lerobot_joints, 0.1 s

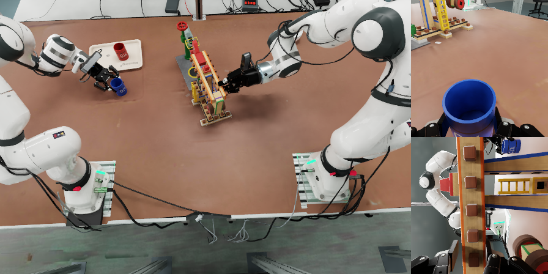R joints 10 22 16 -137 94 98 -67, 320 -76 211, -29 96 0, -3 -1 -100, 41. L joints 28 44 -18 -107 -30 104 150, 471 432 39, -44 -74 -50, -86 52 -1, 60. Camera -257 11 1030, 39 -1 -92, -5 -100 -1
{"right_j1.pos": 9.6, "right_j2.pos": 22.0, "right_j3.pos": 15.9, "right_j4.pos": -136.5, "right_j5.pos": 94.1, "right_j6.pos": 98.5, "right_j7.pos": -67.0, "right_grip.pos": 46, "left_j1.pos": 27.9, "left_j2.pos": 44.0, "left_j3.pos": -18.5, "left_j4.pos": -107.3, "left_j5.pos": -30.4, "left_j6.pos": 104.4, "left_j7.pos": 150.4, "left_grip.pos": 67}

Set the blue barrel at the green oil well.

{"right_j1.pos": 9.6, "right_j2.pos": 22.0, "right_j3.pos": 15.9, "right_j4.pos": -136.5, "right_j5.pos": 94.1, "right_j6.pos": 98.5, "right_j7.pos": -67.0, "right_grip.pos": 45, "left_j1.pos": 27.9, "left_j2.pos": 44.2, "left_j3.pos": -18.6, "left_j4.pos": -107.1, "left_j5.pos": -30.3, "left_j6.pos": 104.1, "left_j7.pos": 150.0, "left_grip.pos": 22}
